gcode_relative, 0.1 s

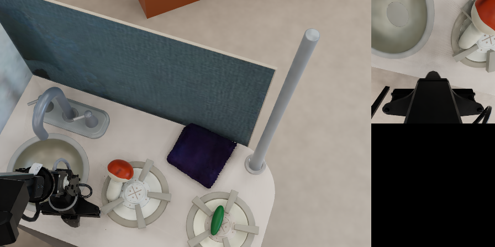R 200 31 48, -14 -3 -99, 23 -97 0, 0. Camera 100 -204 886, 37 11 -92, 28 -96 0

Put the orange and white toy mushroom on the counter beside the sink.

G91 G1 X6.5 Y-2.6 Z20.1 A0.1 B-1.8 C-3.0 S41.1
